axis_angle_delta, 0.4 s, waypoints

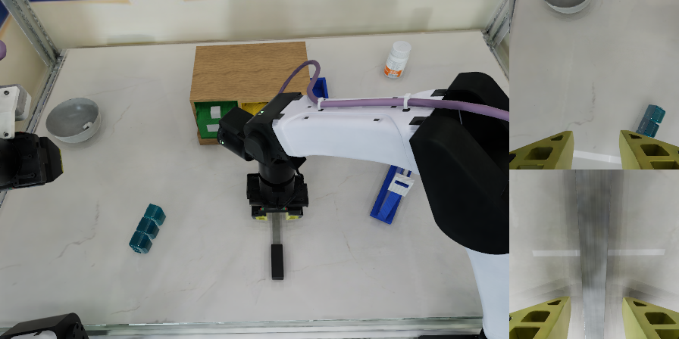R 245 0 13, -8 1 -100, -1 -100 -1, 32. L 238 342 212, 50 8 -86, 15 -99 -1, 29. Camera -41 14 619, 54 4 -84, -1 -100 -5

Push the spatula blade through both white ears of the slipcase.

right position: 0.1 -0.1 4.5; rotation: 0.12 -0.79 0.60 0.7; gripper: 3.3
left position: 0.0 0.0 0.0; rotation: 0.63 0.77 0.06 0.1; gripper: 3.0
